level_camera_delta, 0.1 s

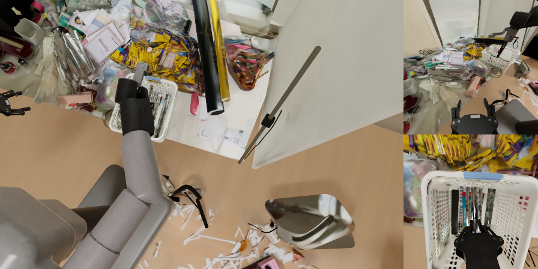R -232 993 348, 2 99 11, 99 0 -16, 14. L -693 914 351, 69 57 45, 55 -1 -84, 70. Camera 1064, 0 97 23, 100 1 0

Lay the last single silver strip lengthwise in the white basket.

R500518500496501501486
